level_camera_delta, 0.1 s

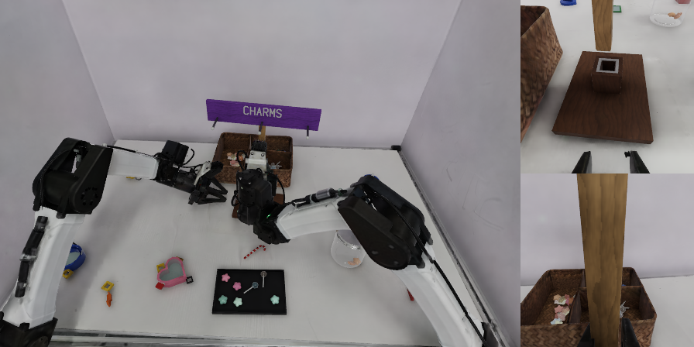R 12 514 617, 14 1 99, 99 1 -14, 16. L -101 642 619, 90 43 -2, -2 0 -100, 28. Camera 691, 1 67 75, 100 -2 0

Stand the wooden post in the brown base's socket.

R498516496499499499484 L500500500500500500499
